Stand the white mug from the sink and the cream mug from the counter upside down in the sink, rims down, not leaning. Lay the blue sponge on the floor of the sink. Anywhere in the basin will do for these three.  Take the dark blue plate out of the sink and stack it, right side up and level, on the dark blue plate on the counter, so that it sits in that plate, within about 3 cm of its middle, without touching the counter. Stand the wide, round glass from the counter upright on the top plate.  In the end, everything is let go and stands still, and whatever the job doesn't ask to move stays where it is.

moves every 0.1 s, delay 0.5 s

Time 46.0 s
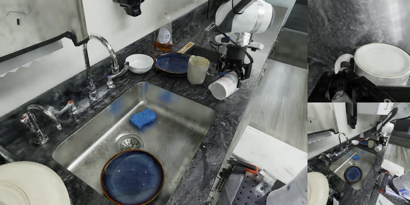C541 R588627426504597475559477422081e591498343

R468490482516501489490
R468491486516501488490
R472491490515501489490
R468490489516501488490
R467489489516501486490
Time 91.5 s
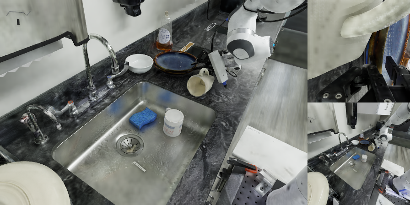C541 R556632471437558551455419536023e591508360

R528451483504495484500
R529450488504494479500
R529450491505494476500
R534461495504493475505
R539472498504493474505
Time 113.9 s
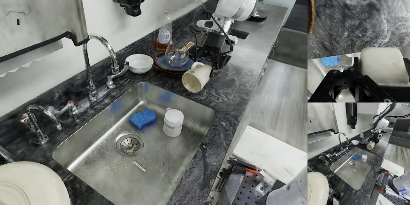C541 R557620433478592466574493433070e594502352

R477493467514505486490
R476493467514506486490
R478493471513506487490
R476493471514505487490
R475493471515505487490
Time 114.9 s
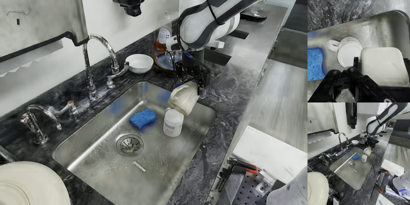C541 R541621403516598493566484426070e591492327

R474493471516506486490
R476494477514505487490
R474503480515505486490
R473512484517506484490
R476526491519506482490
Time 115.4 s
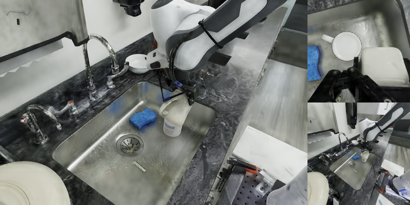C541 R532621390532594508562486423070e588491323

R477538496519506482490
R480535502515505486490
R483539506515505487490
R486538510515505487490
R487535511515505488490
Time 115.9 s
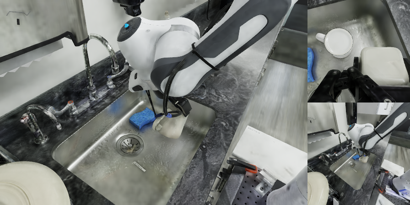C541 R527622378548584524558489419070e582493323

R487526510513504491490
R487522509512504492490
R488517510512503493490
R489514510511503493490
R490513509511502494490
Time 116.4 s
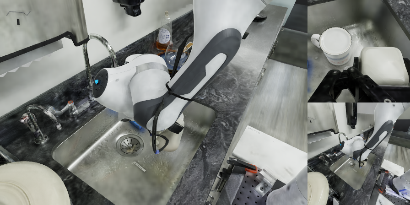C541 R525636376562570535555492417070e566503332

R490511508510502494490
R491509508510502495490
R491508508509502495490
R491507508509502495490
R491507508509502495490
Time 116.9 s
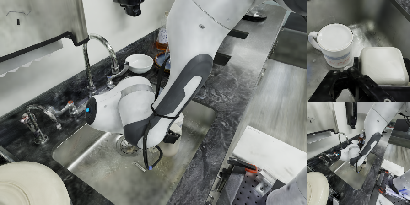C541 R524645376569561539553494415070e555512336

R492505507508502496490
R492503507508502497490
R492500507507502498490
R492497507507502498490
R493496507507501499490
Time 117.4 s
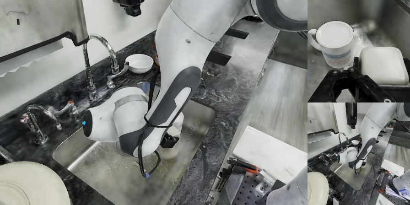C541 R524649377572556541553495415070e550517337

R493496507506501499490
R494498505505501499490
R496500503503501499490
R498501502
hold
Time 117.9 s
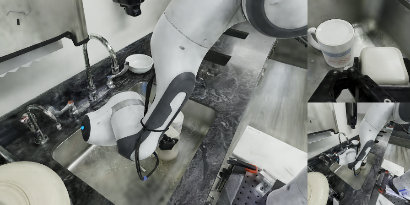C541 R524651377573554542552496415070e548520338

hold
hold
hold
hold
hold
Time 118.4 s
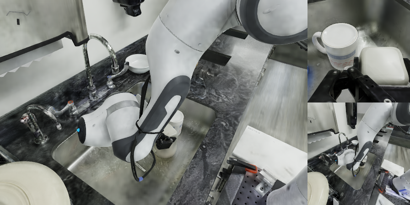C541 R522650378574551544551500414070e546522337

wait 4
R501505499
R501512499
R501516499
R500520499
R499519500
R498516500
R496513501
R495511501
R495510501500500502518
R495510501500500502518
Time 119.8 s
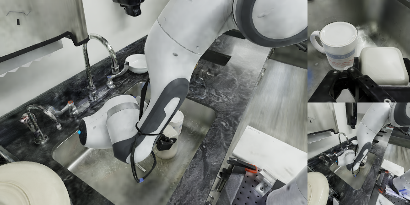C541 R523652378575550544551499414070e545523337

R497509501500500502518
R498508500500500501512
R499507499
R499506499
R499504499
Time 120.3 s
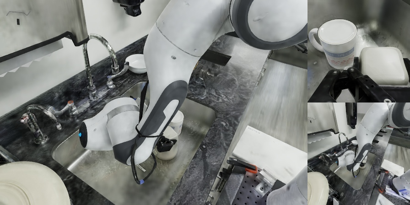C541 R523654378575550544551499414073e544524338

hold
hold
hold
hold
hold
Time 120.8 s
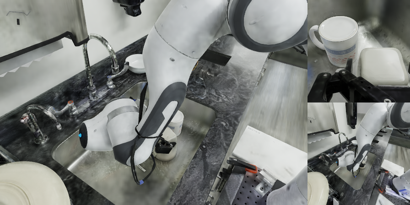C541 R522655379574551544551500414088e544525338

R498489498
R495479496
R492468493
R491458491
R502447485
R514441479498501498500
R532441472497501498500
R546441468496501497500
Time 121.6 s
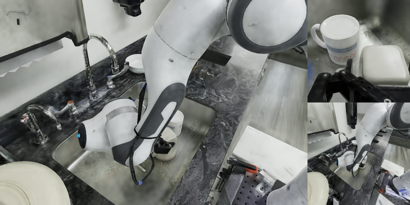C541 R521655379573551544551501414088e544525337

R543455473496501497500
R534469481496501497500
R525481488496501498500
R518490491496501498500
R515494492496501498500
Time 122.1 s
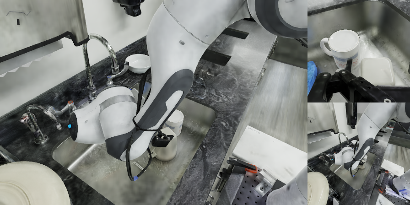C541 R518642376572551546552504415088e548518334

R512495492496502498500
R510495494496501499500
R506495496
R503496498
R501498499
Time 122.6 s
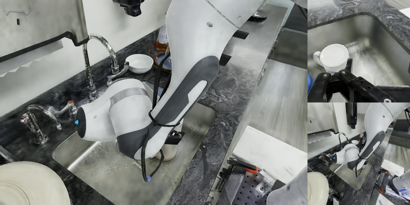C541 R526632371573551547552504415088e556508329

hold
hold
R499502500
R499502501
R498502501
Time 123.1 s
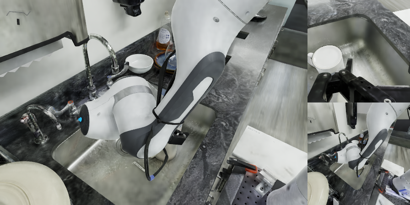C541 R529631369574551544551500414088e558507329

R498502501
R498502501
R498502501
R498502501
R498502501
R499502501
R499502501
R499502501
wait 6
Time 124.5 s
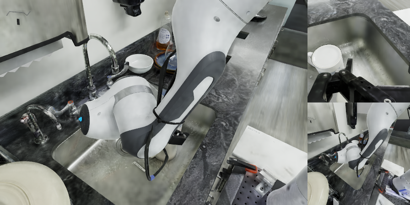C541 R529631369573552544551499414088e558507329

done
